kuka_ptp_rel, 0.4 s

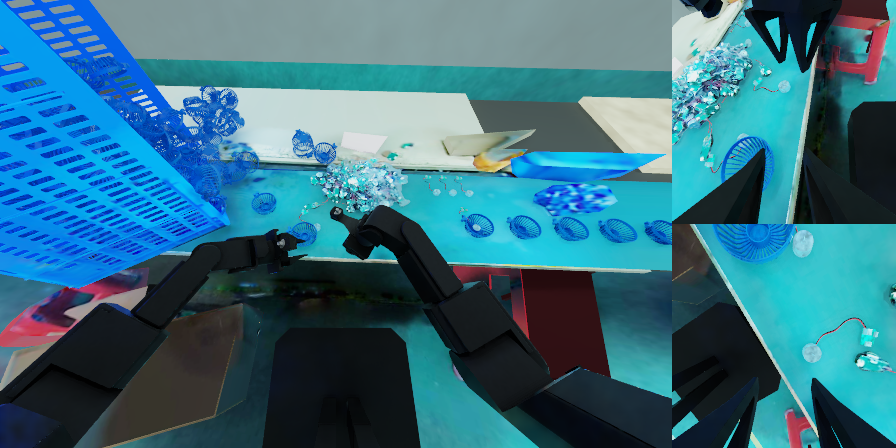R joints -12 6 28 -88 -15 30 80, 474 -27 77, 15 26 -95, 85 -53 -1, 46. L joints 6 -33 -28 92 -4 -46 -4, 454 118 93, 34 -75 -56, -93 -19 -31, 34. Torso joints 20. Base. Camera 220 26 632, 50 0 -87, 0 -100 0

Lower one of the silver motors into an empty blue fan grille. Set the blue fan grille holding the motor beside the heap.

L: GRIP(34.5)
SET_base({forward 20.1, left -0.9, turn_left 0.00})
